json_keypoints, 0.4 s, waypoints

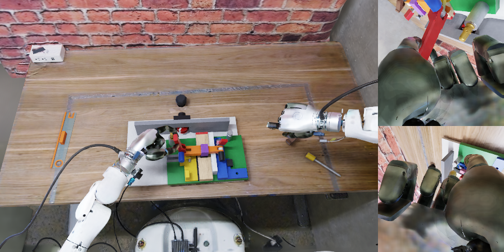R 459 -294 233, 7 25 -97, -50 -83 -25, 26, tips 41 -142 239, 43 -177 239, 32 -140 150, 53 -143 142, 67 -149 120. L 466 40 173, 11 -94 -34, 99 12 -2, 20, tips -5 151 235, -6 184 235, 4 149 142, 22 154 132, 41 162 118. Camera 0 22 1123, 48 -2 -88, -5 -100 0
{"right": {"points": [450.6, -323.4, 349.4, 470.8, -274.6, 239.2, 447.7, -313.2, 227.7], "thumb": [41.4, -142.0, 239.2], "index": [43.0, -177.4, 239.1], "middle": [31.6, -140.3, 150.0], "ring": [53.2, -143.4, 142.3], "little": [67.0, -149.2, 119.7]}, "left": {"points": [453.5, 152.2, 213.7, 486.1, 42.3, 172.9, 446.3, 37.4, 173.9], "thumb": [-4.8, 151.2, 235.4], "index": [-5.8, 184.2, 235.4], "middle": [4.1, 149.1, 142.0], "ring": [22.1, 153.6, 132.4], "little": [40.8, 162.1, 118.0]}}

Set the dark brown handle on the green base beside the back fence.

{"right": {"points": [450.7, -323.4, 349.4, 471.4, -273.5, 239.5, 447.1, -314.4, 227.3], "thumb": [41.6, -142.6, 238.9], "index": [43.1, -176.8, 238.9]}, "left": {"points": [453.6, 129.2, 224.9, 475.2, 19.0, 181.6, 455.4, 16.7, 182.1], "thumb": [-5.0, 150.7, 235.7], "index": [-5.7, 183.9, 235.3], "ring": [22.1, 153.5, 132.5]}}
